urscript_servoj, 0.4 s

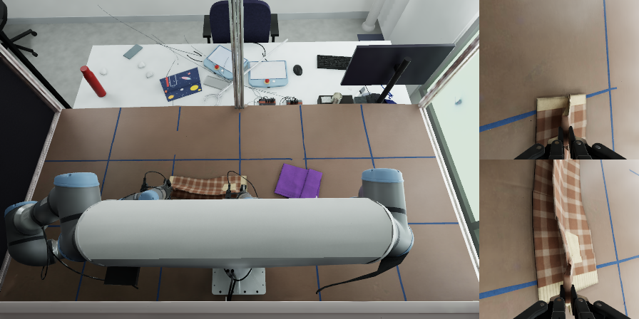R joints 9 -55 101 -81 67 -3, 349 -10 76, 49 13 -86, 87 -13 48, 12. L joints -22 -83 -113 -130 -78 -158, 389 378 74, 49 -7 -87, 86 -12 50, 11. Camera -163 -26 1544, 44 1 -90, -1 -100 -2
servoj([0.1590, -0.9645, 1.7623, -1.4087, 1.1721, -0.0566]) # right
rq_move(221) # right
servoj([-0.3832, -1.4552, -1.9773, -2.2611, -1.3532, -2.7500]) # left
rq_move(223) # left

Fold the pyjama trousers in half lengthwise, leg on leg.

servoj([0.1590, -0.9645, 1.7623, -1.4115, 1.1729, -0.0566]) # right
rq_move(153) # right
servoj([-0.3832, -1.4549, -1.9773, -2.2601, -1.3532, -2.7500]) # left
rq_move(152) # left
